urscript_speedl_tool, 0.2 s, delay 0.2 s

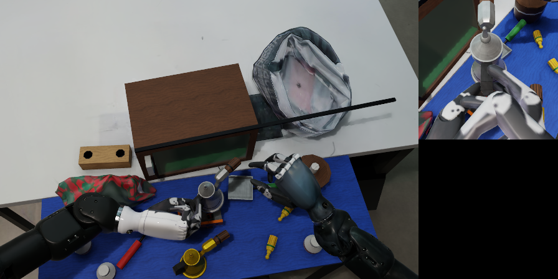R 90 756 317, -99 12 -2, -12 -91 40, 36, tips -75 84 152, -81 139 161, -83 101 130, -110 121 131, -97 103 84. L -28 815 266, 51 66 55, 70 5 -71, 12, tips 65 102 153, 68 139 157, 74 111 130, 101 133 132, 88 112 84. Camera 957, 0 89 46, 100 0 0

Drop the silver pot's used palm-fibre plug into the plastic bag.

speedl(in_tool([-0.016, 0.014, 0.010, 0.26, 0.01, 0.06]), a=5) # right
rq_move(153) # right
set_thumb([0.000, 0.000, 0.000]) # right
set_index([0.000, 0.000, 0.000]) # right
set_middle([0.000, 0.000, 0.000]) # right
set_ring([0.000, 0.000, 0.000]) # right
set_little([0.000, 0.000, 0.000]) # right
speedl(in_tool([0.001, -0.004, 0.000, 0.01, 0.01, 0.00]), a=5) # left
rq_move(255) # left
set_thumb([0.000, 0.000, 0.000]) # left
set_index([0.000, 0.000, 0.000]) # left
set_middle([0.000, 0.000, 0.000]) # left
set_ring([0.000, 0.000, 0.000]) # left
set_little([0.000, 0.000, 0.000]) # left
